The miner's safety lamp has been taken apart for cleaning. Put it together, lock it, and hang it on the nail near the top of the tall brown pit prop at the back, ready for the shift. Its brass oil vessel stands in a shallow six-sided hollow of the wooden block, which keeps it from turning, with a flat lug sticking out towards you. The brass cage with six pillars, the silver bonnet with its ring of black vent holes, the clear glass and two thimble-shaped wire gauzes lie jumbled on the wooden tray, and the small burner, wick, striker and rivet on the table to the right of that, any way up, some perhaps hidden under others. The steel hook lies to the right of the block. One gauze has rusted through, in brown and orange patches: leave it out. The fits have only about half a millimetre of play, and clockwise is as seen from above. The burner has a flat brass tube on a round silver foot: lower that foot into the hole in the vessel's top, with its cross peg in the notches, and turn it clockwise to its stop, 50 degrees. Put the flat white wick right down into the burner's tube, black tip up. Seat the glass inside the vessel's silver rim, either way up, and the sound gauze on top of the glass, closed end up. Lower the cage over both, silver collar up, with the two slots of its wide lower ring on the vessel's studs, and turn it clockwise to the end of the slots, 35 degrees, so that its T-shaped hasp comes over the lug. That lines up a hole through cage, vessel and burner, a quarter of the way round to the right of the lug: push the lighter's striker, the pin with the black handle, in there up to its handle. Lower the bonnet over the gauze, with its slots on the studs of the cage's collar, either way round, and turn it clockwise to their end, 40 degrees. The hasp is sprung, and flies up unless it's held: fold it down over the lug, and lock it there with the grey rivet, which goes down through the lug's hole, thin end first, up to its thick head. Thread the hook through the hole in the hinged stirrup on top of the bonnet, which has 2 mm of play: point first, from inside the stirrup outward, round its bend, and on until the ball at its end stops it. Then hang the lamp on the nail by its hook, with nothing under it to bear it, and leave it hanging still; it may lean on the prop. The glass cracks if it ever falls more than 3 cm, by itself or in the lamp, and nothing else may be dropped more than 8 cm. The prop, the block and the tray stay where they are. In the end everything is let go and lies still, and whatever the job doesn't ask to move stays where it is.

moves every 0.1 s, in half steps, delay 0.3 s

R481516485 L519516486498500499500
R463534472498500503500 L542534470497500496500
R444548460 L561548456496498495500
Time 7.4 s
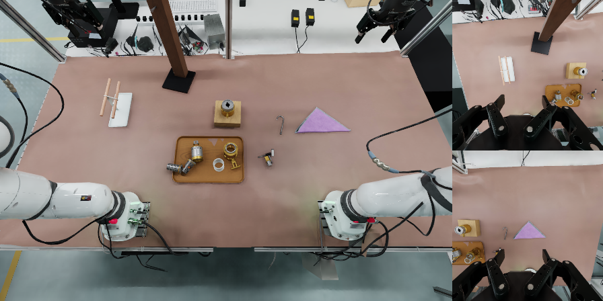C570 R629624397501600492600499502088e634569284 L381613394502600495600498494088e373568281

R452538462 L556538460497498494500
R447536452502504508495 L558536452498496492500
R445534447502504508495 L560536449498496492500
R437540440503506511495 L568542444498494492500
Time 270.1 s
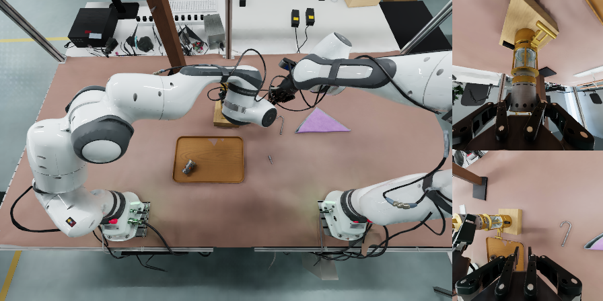C570 R549681373460591499591540501023e624568278 L497676394458549576413501451059e421597302

L498512495
L498514495
L498516495
L498520495
L498520495
L498520495
L498520495
L498520495
L498520495
L498520495
L497520496
L499520497
L499520497
L499520497
L500520496
L500520496
L500520496
L498514495
L498508495
L498508492
L498506492
L499506490
L497506489
L497506489
L497506489
L497506489
L497506489
L497508489
L497508489
L497508489
L497510489
L498514492
L497520494
L497520496
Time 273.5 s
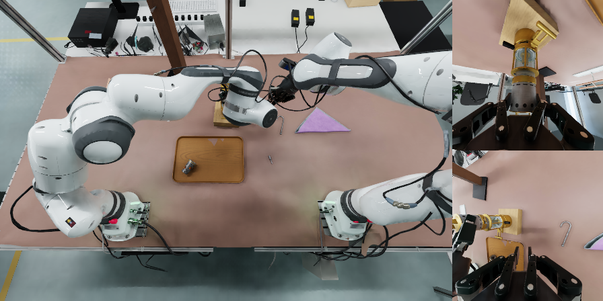C570 R549681373460591499591540501023e624568278 L497676394457548576413501451059e421597301

L498520499
L498520499
L498520499
L498520499
L498520499
L498520499
L498520499
L498520499
L498520499
L499520497
L499520497
L498520499
L498520499
L499520497
L497514496
L497508496
L497508496
L497506494
L497506494
L497506494
L497506494
L495506493
L495506493
L496506491
L496508491
L496508491
L496508491
L496510491
L497514494
L498520495
L497520496
L499520497
L499520497
L499520497
L499520497
L499520497
L499520497
L499520497
L499520497
L499520497
L499520497
L499520497
L499520497
L499520497
L499520497
L499512497
L499504497
L499498497
L499494497
L499492497
L499490497
L497490496
L498490495
L498490495
L498490495
L498490495
L498492495
L500486500
L499486502
L499488502
L499488502
L499488502
L498490503
L498490503
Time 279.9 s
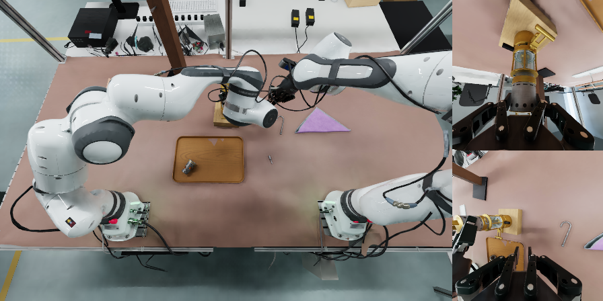C570 R549681373460591499591540501023e624568278 L497677393457550576413501450059e421597301

L497492505
L496494507
L497496510
L498498508
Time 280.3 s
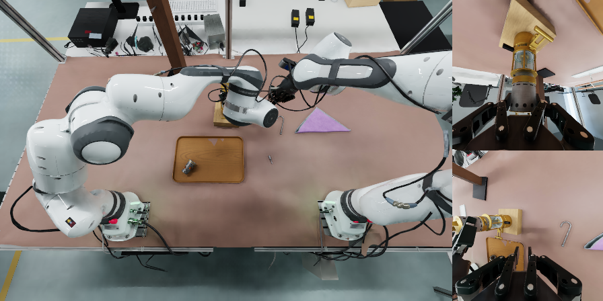C570 R549681373460591499591540501023e624568278 L497676392457550575413500451059e421596301

L501500507
L502502505
L504502505
L504502505
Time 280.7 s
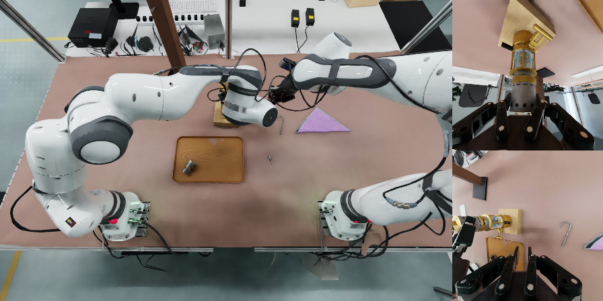C570 R549681373460591499591540501023e624568278 L496676393457550575413500450059e421596301

L504504505
L504506505
L504510505
L504512505
L504514505
L504516505
L504520505
L504520505
L504520505
L504520505
L504520505
L504520505
L504520505
L504520505
L504520505
L504520505
L504520505
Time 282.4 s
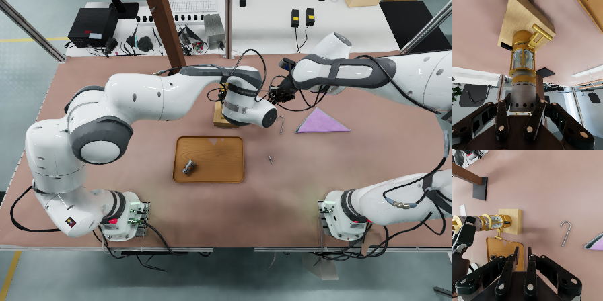C570 R549681373460591499591540501023e624568278 L496676393457550575413500451059e421596301

L504520505
L504520505
L504520505
L505514507
L506508510
L508506511
L509506512
L509506512
L510506515
L510506515
L510506515
L512506516
L512506516
L512506516
L509506512
L507502508
L505492507
L503488502
L500494496
